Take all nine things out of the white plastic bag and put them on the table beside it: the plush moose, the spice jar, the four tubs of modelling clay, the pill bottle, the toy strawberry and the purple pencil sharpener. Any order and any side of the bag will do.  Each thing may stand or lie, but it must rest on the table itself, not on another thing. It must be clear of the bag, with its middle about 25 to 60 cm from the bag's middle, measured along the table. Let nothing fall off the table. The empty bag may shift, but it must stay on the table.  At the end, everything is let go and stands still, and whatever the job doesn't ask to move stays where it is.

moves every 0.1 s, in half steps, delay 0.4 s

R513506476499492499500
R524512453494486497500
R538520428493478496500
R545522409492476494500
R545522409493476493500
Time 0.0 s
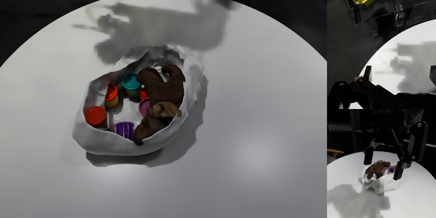C563 R450558408499595532597509476084e482441490

R544522405493476493500
R542522404493474493500
R540520407493476493500
R542522404492476492473
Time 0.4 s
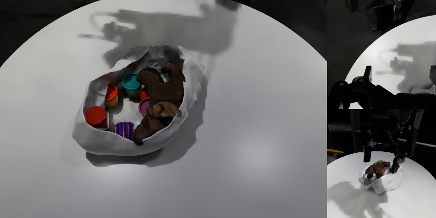C563 R455560401496596529599508485084e482442486

R544522402492476492473
R542520407492476492476
R545522404493476493485
R547522402492474492494
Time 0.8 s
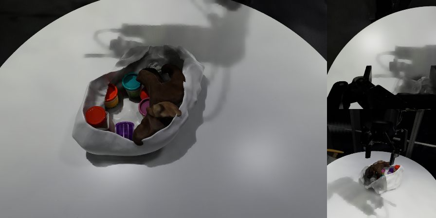C563 R461564389495597525600506497083e482444478

R544522405492476492500
R545522404492476492500
R545522401492474492500
R545522404493476493500
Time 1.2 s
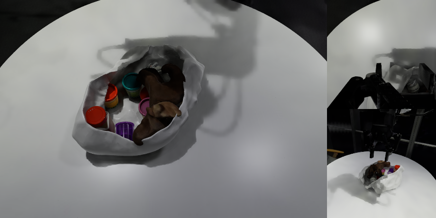C563 R467567377494598520599504509057e483447471

R547522402493474493500
R548524401492474492500
R545524404492476492500
R545524401492476492500
